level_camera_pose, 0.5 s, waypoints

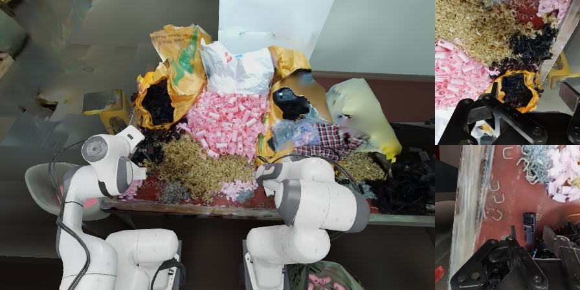R 308 1173 463, -10 99 -2, -16 0 99, 45. L -310 824 491, 0 86 50, -100 1 -2, 88. Camera 1241, 2 84 54, 100 -2 0
R577793366490599498484500599045 L422706373500586550400501498088

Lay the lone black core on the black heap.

R577795368489599499483499599045
